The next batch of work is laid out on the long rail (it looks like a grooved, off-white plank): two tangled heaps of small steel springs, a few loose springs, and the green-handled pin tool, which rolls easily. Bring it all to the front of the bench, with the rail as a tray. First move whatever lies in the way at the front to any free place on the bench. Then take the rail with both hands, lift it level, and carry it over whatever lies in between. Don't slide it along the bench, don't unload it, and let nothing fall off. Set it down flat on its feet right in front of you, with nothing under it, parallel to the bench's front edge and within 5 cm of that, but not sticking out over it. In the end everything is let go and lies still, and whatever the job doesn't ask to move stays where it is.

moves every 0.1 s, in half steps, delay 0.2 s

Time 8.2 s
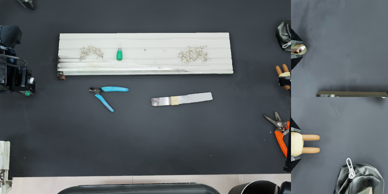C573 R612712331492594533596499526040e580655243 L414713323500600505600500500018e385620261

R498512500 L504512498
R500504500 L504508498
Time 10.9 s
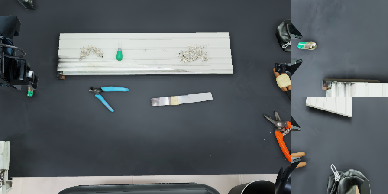C573 R601700339462582542592537511043e579650253 L421700324500600502600500501037e385617263

R418500574510520551489 L563510522498500500500
R418502572508520551492 L559512521e548526528
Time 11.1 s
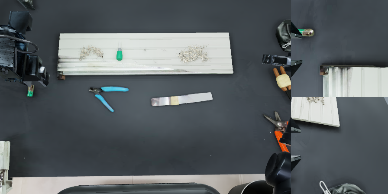C573 R592701347451573548585553506038e575647259 L428700326500600501600500500039e389618266

R429508559507516539492 L540522515498498500500e538526517
R439514546505510528500 L525532507
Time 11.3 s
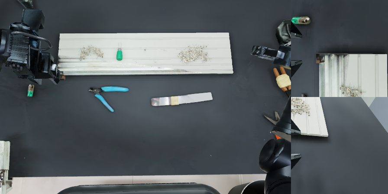C573 R584702354443562554574567502031e572644264 L434701328500600501600500500039e393620269

R459520527504506516500e503490510 L504530501
R473520513501502506500e506496501 L500522500
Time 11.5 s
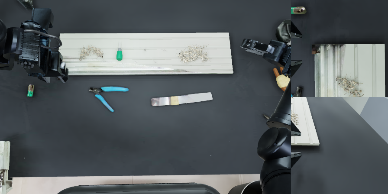C573 R578704358439555557568574501028e571642267 L437705329501600500600499501039e397622270

R496516499 L496514500
R500506498 L496506500
